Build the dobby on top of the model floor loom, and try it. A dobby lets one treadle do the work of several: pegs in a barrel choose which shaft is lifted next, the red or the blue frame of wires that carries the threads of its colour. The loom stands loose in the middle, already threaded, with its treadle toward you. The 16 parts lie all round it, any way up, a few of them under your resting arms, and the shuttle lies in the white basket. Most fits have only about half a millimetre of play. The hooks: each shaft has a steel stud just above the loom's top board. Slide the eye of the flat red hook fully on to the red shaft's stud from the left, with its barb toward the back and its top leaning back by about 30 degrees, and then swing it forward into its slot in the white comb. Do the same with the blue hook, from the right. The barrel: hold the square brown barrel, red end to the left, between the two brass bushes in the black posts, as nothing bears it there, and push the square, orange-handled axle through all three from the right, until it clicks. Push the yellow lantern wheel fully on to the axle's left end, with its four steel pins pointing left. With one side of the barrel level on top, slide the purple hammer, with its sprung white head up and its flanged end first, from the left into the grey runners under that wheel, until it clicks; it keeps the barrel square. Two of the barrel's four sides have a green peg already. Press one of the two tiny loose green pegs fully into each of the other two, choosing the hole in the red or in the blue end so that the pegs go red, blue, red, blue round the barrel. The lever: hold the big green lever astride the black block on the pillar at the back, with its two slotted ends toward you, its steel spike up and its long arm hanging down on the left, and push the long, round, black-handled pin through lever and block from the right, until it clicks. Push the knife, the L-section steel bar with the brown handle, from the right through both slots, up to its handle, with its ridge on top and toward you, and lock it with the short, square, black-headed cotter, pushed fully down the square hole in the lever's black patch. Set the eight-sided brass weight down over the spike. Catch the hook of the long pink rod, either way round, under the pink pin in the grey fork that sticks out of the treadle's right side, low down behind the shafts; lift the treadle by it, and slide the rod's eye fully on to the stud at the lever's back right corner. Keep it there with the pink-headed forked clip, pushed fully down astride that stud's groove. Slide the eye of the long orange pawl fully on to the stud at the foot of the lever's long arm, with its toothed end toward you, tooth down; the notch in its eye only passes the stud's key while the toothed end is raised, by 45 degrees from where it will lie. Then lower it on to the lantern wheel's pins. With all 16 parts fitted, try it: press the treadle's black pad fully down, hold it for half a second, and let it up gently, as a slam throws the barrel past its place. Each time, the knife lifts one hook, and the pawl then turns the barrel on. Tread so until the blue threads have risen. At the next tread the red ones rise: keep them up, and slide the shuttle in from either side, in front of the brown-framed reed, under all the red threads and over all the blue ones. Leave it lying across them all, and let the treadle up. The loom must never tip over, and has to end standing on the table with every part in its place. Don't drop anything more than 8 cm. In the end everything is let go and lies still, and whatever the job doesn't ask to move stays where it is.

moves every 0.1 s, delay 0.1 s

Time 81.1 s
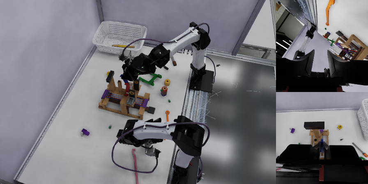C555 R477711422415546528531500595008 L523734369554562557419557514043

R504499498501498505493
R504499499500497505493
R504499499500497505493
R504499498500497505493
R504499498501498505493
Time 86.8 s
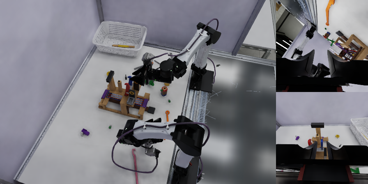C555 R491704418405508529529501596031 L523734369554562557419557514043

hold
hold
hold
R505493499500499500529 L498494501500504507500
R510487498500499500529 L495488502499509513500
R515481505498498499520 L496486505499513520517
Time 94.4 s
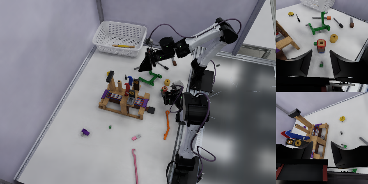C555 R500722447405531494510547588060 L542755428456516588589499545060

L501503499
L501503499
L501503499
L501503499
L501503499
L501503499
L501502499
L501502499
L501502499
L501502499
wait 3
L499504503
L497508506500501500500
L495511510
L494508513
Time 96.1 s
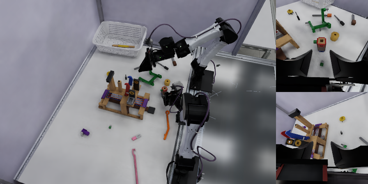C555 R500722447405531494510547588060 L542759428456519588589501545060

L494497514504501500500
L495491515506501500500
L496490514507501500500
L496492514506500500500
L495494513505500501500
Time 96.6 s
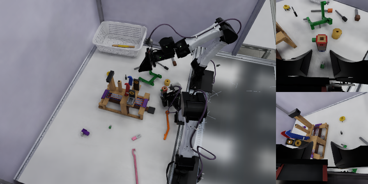C555 R500722447405531494510547588060 L541763430457521588590501544060

L495493512505500501500
L495492512506500501500
L495492512506500500500
L495491511505500500500
L496490509505500500500
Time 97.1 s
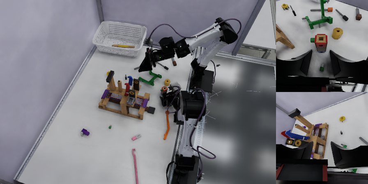C555 R500722447405531494510547588060 L540765431457521588590501544060

L496490508504500501500
L497490507504500501500
L497490507504500501500
L497490507504500500500
L497491507504500500500
L498493505503500500500
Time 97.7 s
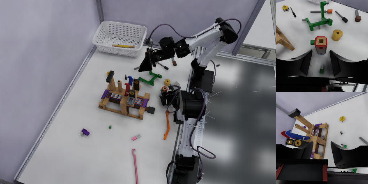C555 R500722447405531494510547588060 L539764432457519588590500544060

L499496502
hold
hold
hold
hold
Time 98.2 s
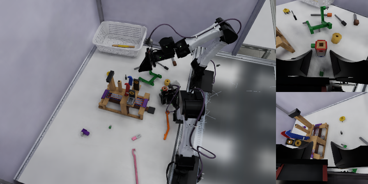C555 R500722447405531494510547588060 L539762434457517589590499544060

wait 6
L500501499500500500460
L500501499500500500460
L500501499500500500460
L500501499500500500471
L500500499500500500471
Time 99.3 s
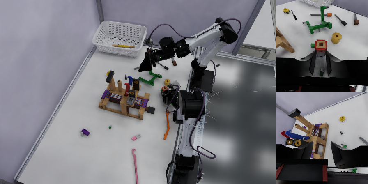C555 R500722447405531494510547588060 L539763434457517589590499544030

L500501499500500500471
hold
hold
hold
hold
R503505510506498496490 L501497499
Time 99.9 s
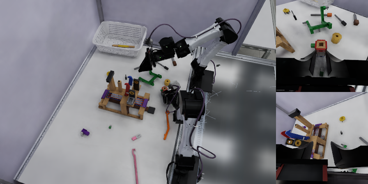C555 R500722447405531494510547588060 L539763434457517589590499544030

R506511519513497492490 L503493498
R510515528518494488492 L503487497
R513517530521491486500 L504480496
R518519531521488485500 L502468496500499500490
R521522531521486483500 L499456498502498499490
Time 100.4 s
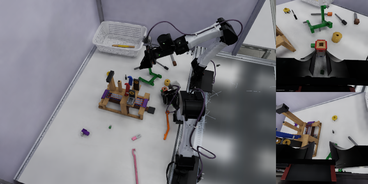C555 R502726456409541498513533593050 L539762432457518588590500544030

R524522529519484483500 L494447499504496497490
R525520527517482484500 L490445497505494496490
R522517519513483487500 L489456496504493496490
R522518517511483488500 L484458493504491493490
R522517516509483488500 L481457492505490491490
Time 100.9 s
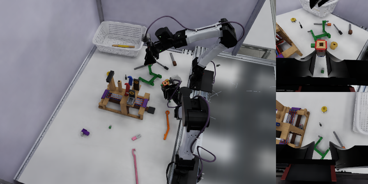C555 R509732470418557498506513599050 L538746431455515588589497546030

R522517519509482488500 L479450491507488490490
R517512513506485491500 L483454495508490492490
R520513514505483493500 L484456494509490490490
R524515516503481493500 L484461491509489489490
R526516520503480493500 L482460488510488487490
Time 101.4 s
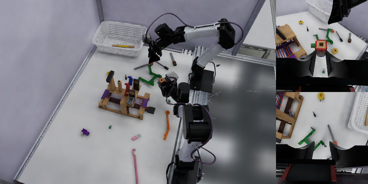C555 R515738479425566493494504600050 L532735428448515584583487554030

R527518524501479496500 L482455488512487486490
R527518520499477500500 L483456488514487486490
R527517519497476504500 L484460488513487486490
R522519518497478510500 L484465487514487485490
R515521516497478516500 L483466487515487484490
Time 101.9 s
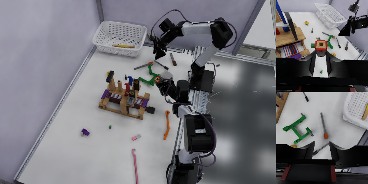C555 R526745494431570484481504598050 L526725424440515579573470561030

R509518509497481517500 L485467489514488485490
R497526496497484516500 L486467490515488485490
R485532484498487515500 L487467491516488485490
R480530480498489514500 L488470492516489487490
R483518485499492511500 L486470491518488486490
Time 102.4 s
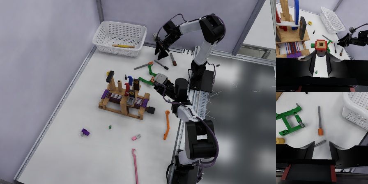C555 R528756500425561473468503595050 L522720420434516573559452565030

R487504492500495509500 L484468491520487484490
R492496493499496508500 L482465492523486483490
R496498489497497505500 L480463493525485483490
R499500486496497503500 L480463494526485483490
R501501485495497502500 L479465494527486483490
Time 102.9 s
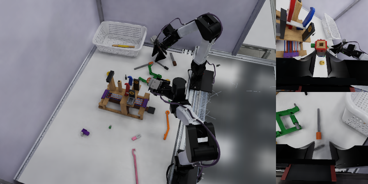C555 R524759501422556473465497594050 L517715418427516566540431561030

R502501486495497501500 L478465494528486484490
R501500490496498501500 L477465494529486485490
R501499494 L476463494530486487490
R501500496 L475461495531487488490
R501500498 L472461496532487489490
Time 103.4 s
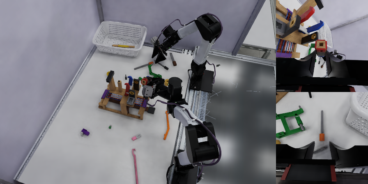C555 R524759498422553468463500593050 L509711417420514559518413545030

L471463496532487490490
L471468495532488491490
L472472494531489492490
L480475495525492495490
L484482494521493497490
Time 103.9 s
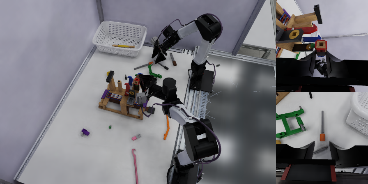C555 R524759497422553468462500593050 L499705415414507550503402518030

L487490494518495498490
L489498493514495498490
L491504493510496498490
L496502495507497499490
L497500496506498500490
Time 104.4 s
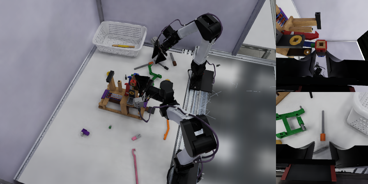C555 R525759497422553468462501593050 L495705414412502547500400504030

L498500496505498500490
L498503496504498499490
L498504497503498499490
L498504497503498499490
L498502497
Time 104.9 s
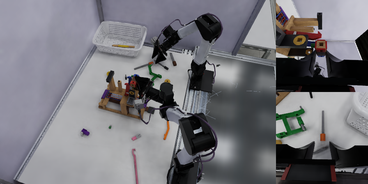C555 R525759497422553468462501593050 L495707413412500547500400501030

L498500497
L498498497
L498498497
L498498497
L498499497
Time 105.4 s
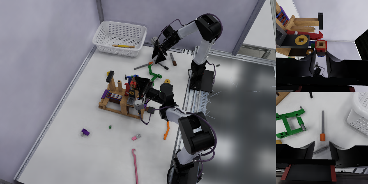C555 R525759497422553468462501593050 L495707413412500547500400500030

L498499497
L498499498
hold
hold
hold
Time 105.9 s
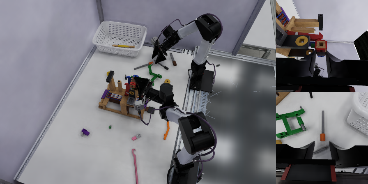C555 R525759497422553468462501593050 L494707413411500545500400498030

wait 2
R496504500
R492507499
R489511498
R489514499
R492514500
R493512502
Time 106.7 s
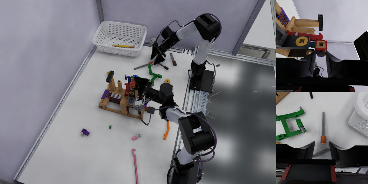C555 R522761495422554467462501592050 L494707412411500545499400498030

R493510502
R494510501
R494511500
R494510501
R494510501
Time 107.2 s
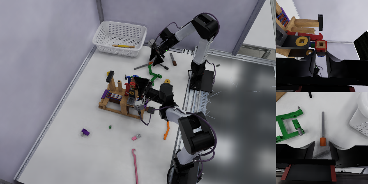C555 R520763495422554467462501592050 L494707412411500545499400498030

R495510501
R497508501
R498507501
R499506502
R499506501
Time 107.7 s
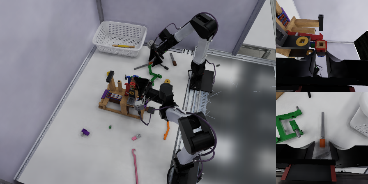C555 R519764495422554468462501593050 L494707412411500545499400499030

R499506501
R499506501
R500505501
R500503500
hold
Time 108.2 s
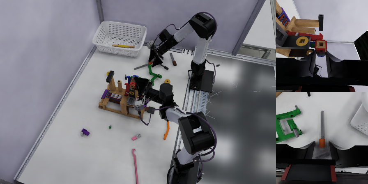C555 R519765495422554468462501593050 L494707412411500545499400499030

R500501500500500500460
R500500500500500500460
R500500500500500500462
R501500500500500500481
R501500500500500500481
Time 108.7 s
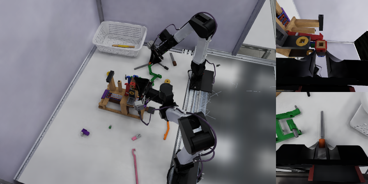C555 R519765495422553468463500593020 L494707412411500545499400499030

R501500500500500500481
R500500500
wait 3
L502495500
L503492500
L504488500
L505485501
L505488502
L506493501
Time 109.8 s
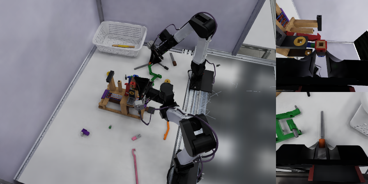C555 R519765495422553468463500593020 L494705412411500545499400499030

L505502501
L505507502
L505507503
L505510503
L505513503
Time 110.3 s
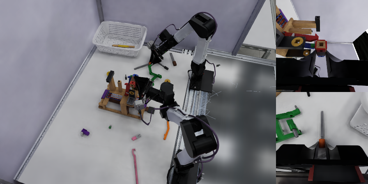C555 R519765495422553468463500593020 L494704411410499544500400498030

L505515503
L505519503
L505521504497502500490
L505521504497502500490
L505518504
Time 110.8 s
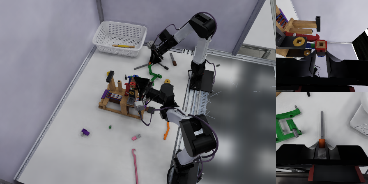C555 R519765495422553468463500593020 L494705411410499544500400497030

L504515504
L504513504
L504514504
L505515505
L505515505497501499490
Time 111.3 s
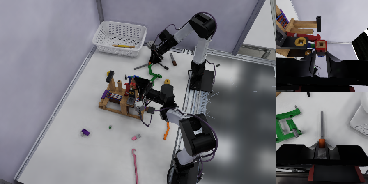C555 R519765495422553468463500593020 L494706411410498544501400496030

L504513504
L504507503
L503506501
L501504501
hold
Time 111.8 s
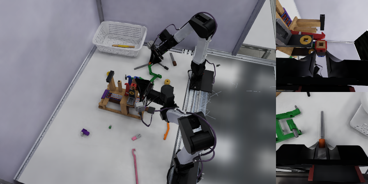C555 R519765495422553468463500593020 L495709412411500545500400499030

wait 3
L500499500497500501490
L500499499493500502490
L500500499490500504490
L500498498489501504490
L501496499492501504490
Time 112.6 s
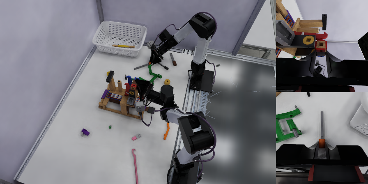C555 R519765495422553468463500593020 L495711412411502545501400505030

L501496499494501503490
L500494498497500502490
L500493498
L500493499
L500492500
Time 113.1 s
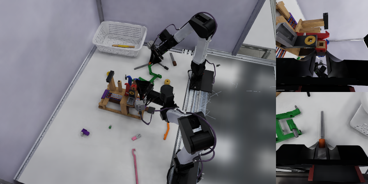C555 R519765495422553468463500593020 L496713412411503546503401513030

L501492500
L501492501
L501492502
L501492503
L500493502503500501490
L499495501505500500490
L499496501507500499490
L499497501509500499490
L500498500511500498490
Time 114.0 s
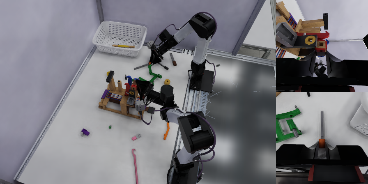C555 R519765495422553468462500593020 L496713412411503545503401512030

L500499500511500497490
L500501500510500498490
L500503500507500498490
L500504499506501499490
L500505499505501499490
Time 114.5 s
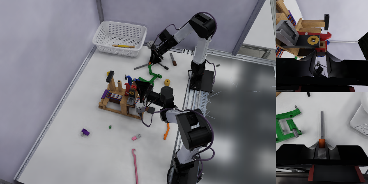C555 R519765495422553468462500593020 L495714412410500544501400504030

L500505499505501499490
L500503499505501499490
L499500499505501499490
L498498499505501499490
L497498500505500500490
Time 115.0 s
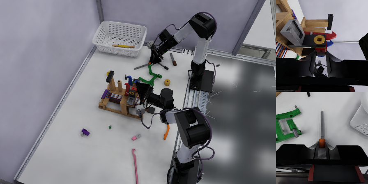C555 R519765495422553468463500593020 L496717412411501545501400503030

L496499500504501500490
L496499501504501500490
L496500501503501499490
L495501501
L495501501
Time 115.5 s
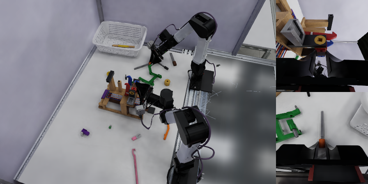C555 R519765495422553468462500593020 L495718412410500545501400501030

L495501500
L496499500
L497498500503501500490
L497498500503501500490
L497498500
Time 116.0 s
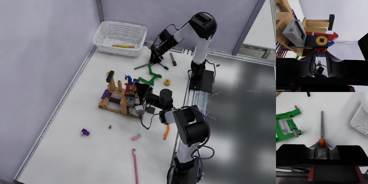C555 R519765495422553468462500593020 L495719412411500545500400502030

L497497500
L498497500
L499498499
L500498499
hold
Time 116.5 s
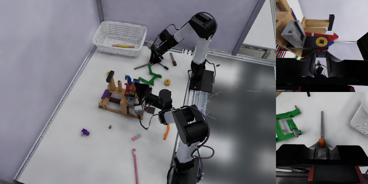C555 R519765495422553468462500593020 L494718412411500546500400500030

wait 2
R501497501
R502493501
R504487502
R505480502
R504468504500499500490
R500458506502497501490
